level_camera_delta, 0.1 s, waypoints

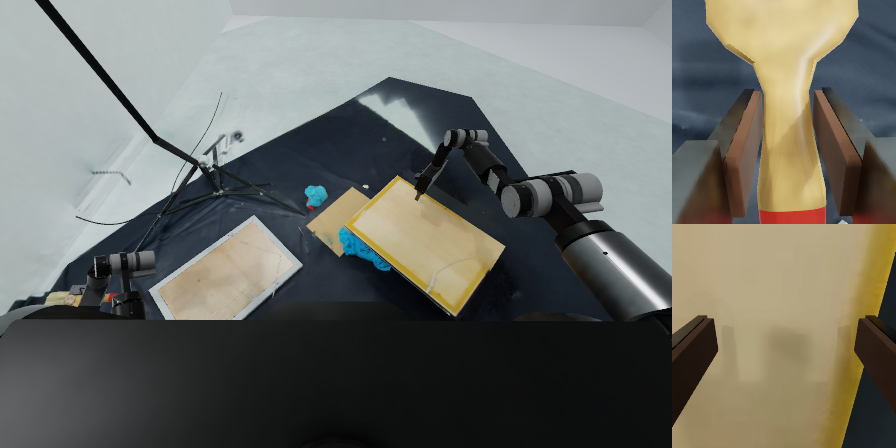R 376 796 623, 0 100 0, 64 0 77, 58. L -787 773 170, -66 74 -10, -16 0 99, 21. Base. Camera 929, 0 86 51, 100 0 0

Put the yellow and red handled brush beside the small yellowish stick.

R500500500501502500501 L641554669509534477479 B500500499
